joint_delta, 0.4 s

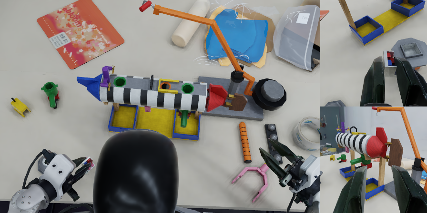R joints 25 -59 -14 3 83 -30 71, 207 -256 190, 68 70 21, 72 -70 1, 27. L joints 42 51 28 -47 -38 10 -28, 191 160 106, 73 -55 -40, -64 -75 -13, 13. Camera -101 -28 893, 50 1 -87, 3 -100 0

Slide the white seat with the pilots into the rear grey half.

R500500500500500500500501 L449471331452532510642495
